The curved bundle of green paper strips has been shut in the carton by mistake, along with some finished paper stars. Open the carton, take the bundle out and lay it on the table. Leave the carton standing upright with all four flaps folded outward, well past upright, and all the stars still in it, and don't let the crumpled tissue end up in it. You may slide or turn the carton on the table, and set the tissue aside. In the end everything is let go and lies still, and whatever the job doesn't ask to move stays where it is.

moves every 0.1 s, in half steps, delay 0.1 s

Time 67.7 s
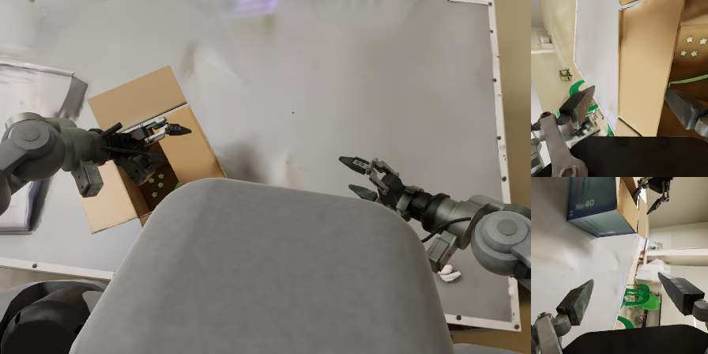C569 R542698330429543556467409527089e644626220 L462710351566566534442575468088e365632255

L543418521
L556422529
L573440535
L582458540
L585486538
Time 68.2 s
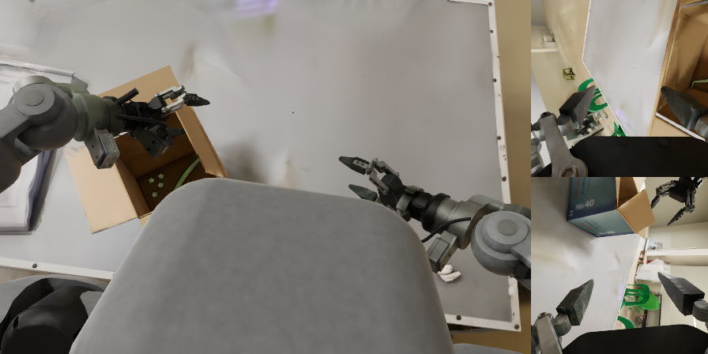C569 R542698330429543556467409527089e644626220 L478694359567566535442575469088e368627268

L584506542
L575540535
L567560532
L547574522
L532576516
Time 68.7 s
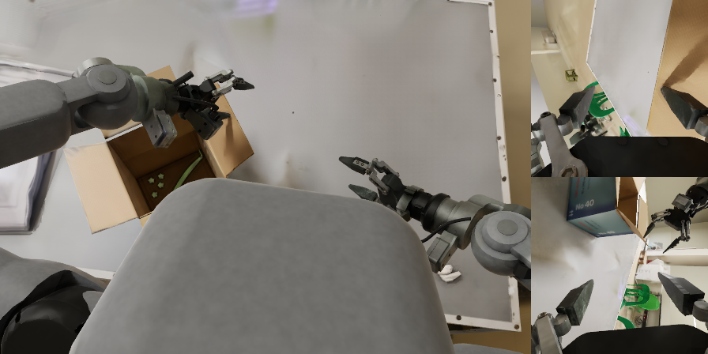C569 R542698330429543556467409527089e644626220 L497701369567565535442576470088e375617293

L509538505
L493498495
L474468487498506502500
L463460479497512506500
L438468472496526519485
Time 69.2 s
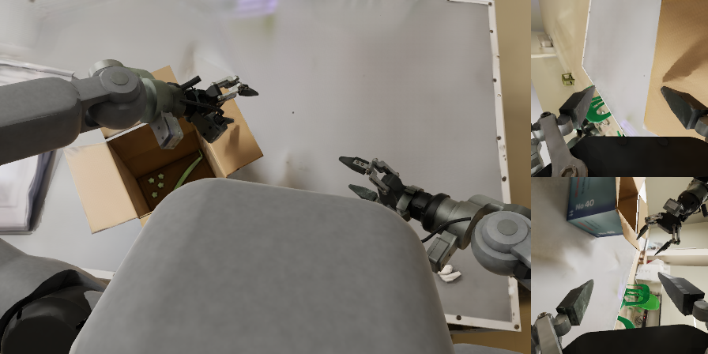C569 R542698330429543556467409527089e644626220 L494703367566568530438573471088e377616296

L424478461494542529485
L409490467494544533478
L407498465494544533485
L405516464494544535478
L407530464494544535484
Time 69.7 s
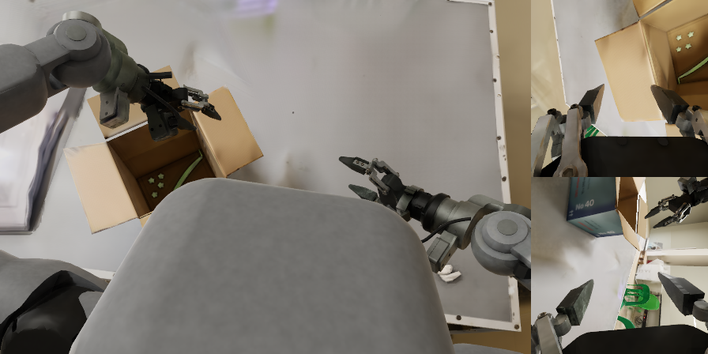C569 R542698330429543556467409527089e644626220 L472702354549587500413549499059e381605293

L404544458492544535478
L358556449490548546485e728272568
L353546456491538543485e677358546
L389532468492528533491e610434528
L452518484496510515495
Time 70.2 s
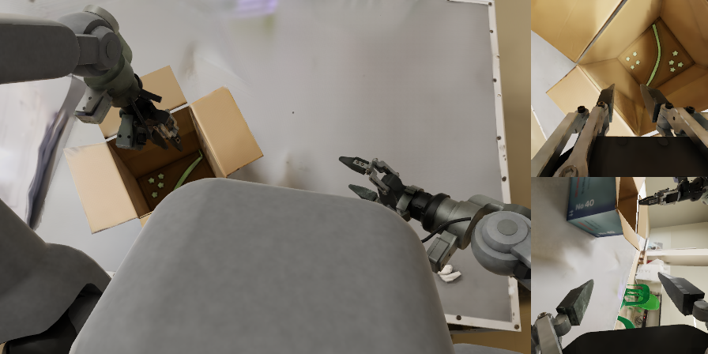C569 R542698330429543556467409527089e644626220 L452712346522596483408527528032e410571305

L491508493
L499502496
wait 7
L494526503501504504500
L491552505503506510500
L485582508506508517500e570520562
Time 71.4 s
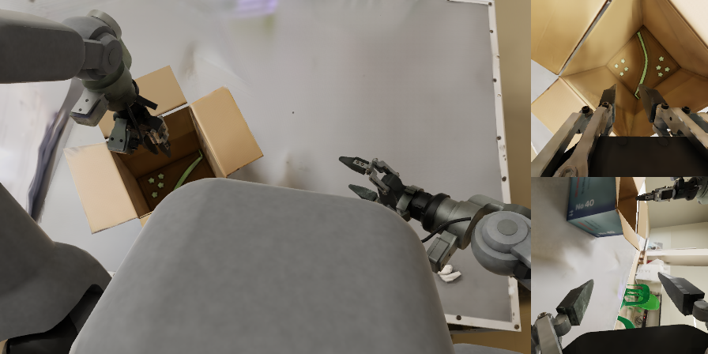C569 R542698330429543556467409527089e644626220 L450718346517597483407522530031e418572311

L483600508507510521500e588532573
L478612501505512522500
L482616502505510520500
L492614501503506510500
L498616500
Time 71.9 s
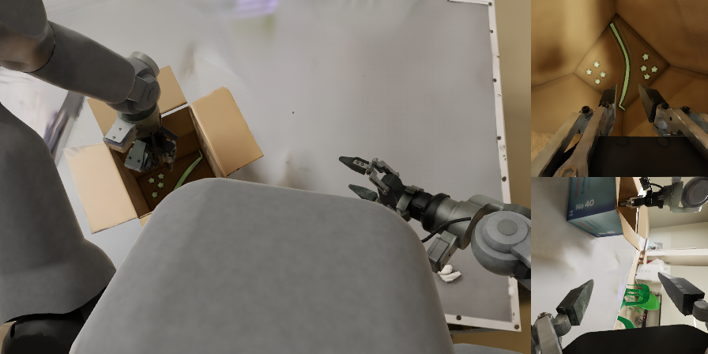C569 R542698330429543556467409527089e644626220 L447746347501599488408505539031e431585327

L496610501
L498604502
L499578504
L499556504
L501526508e491528505
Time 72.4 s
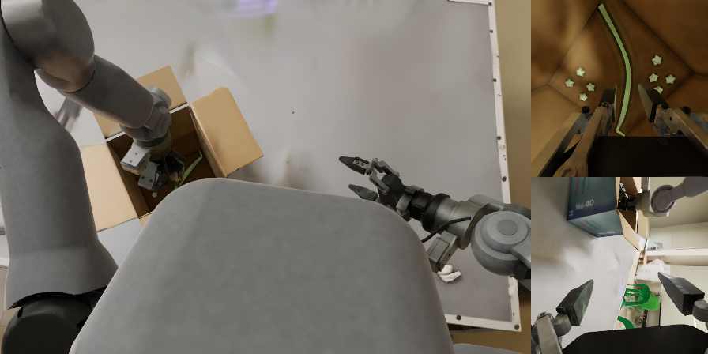C569 R542698330429543556467409527089e644626220 L446768347501599487408506539031e434604336

L501508506e490510499
L501500506
hold
hold
L500506502
L500510502
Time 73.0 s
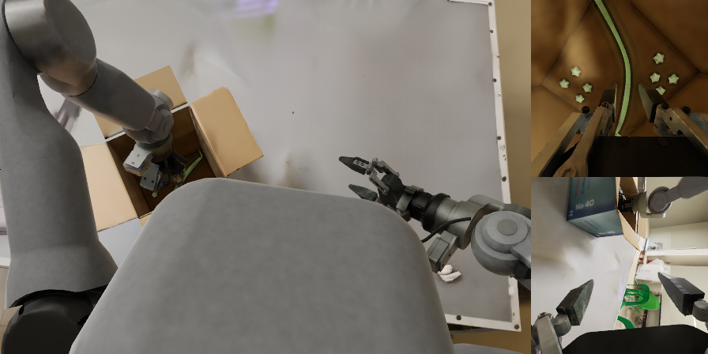C569 R542698330429543556467409527089e644626220 L446770347501599488408505539031e433607336

L500512500
L500512502
L500514502
L500512502
L502512502
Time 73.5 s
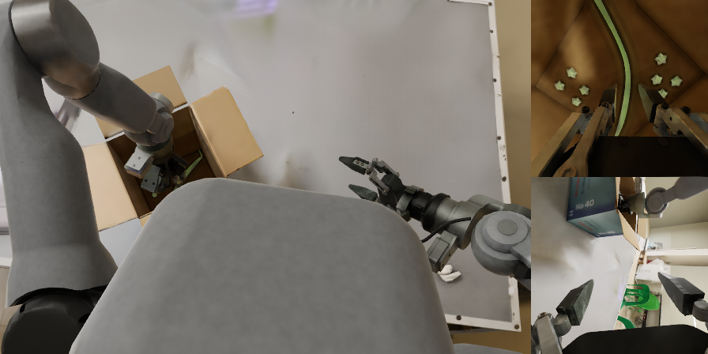C569 R542698330429543556467409527089e644626220 L446773347500599488408505539031e433610337

L502512502
L502512502
L502512502500500500495
L502512502500500500495
L502512502
